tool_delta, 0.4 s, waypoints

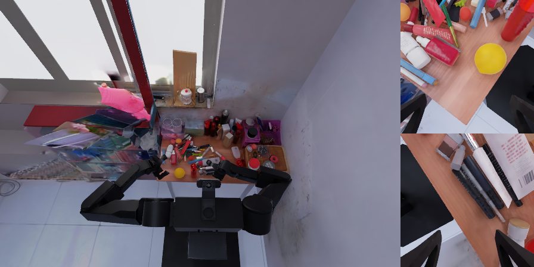R 148 1255 478, -11 98 14, 49 -7 87, 61. L -207 1217 500, 48 82 32, 56 0 -83, 98. Camera 1352, 2 85 53, 100 -2 0

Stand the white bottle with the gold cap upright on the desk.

R430582520479456508499 L500500500500500500501
